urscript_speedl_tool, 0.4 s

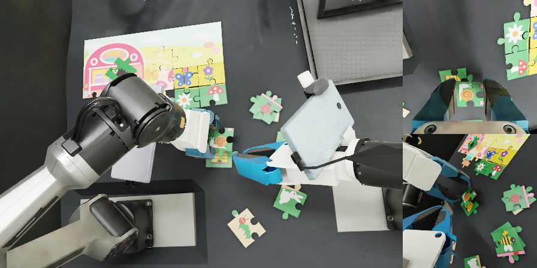R -21 594 85, -80 56 19, 55 58 61, 0. L -89 653 136, 10 99 10, 13 -11 99, 39. Camera 703, -16 96 21, 99 16 0

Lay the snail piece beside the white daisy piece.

speedl(in_tool([0.000, 0.000, 0.000, 0.00, 0.00, 0.00]), a=5) # right
rq_move(255) # right
speedl(in_tool([0.017, 0.024, -0.007, -0.03, -0.01, -0.11]), a=5) # left
rq_move(187) # left
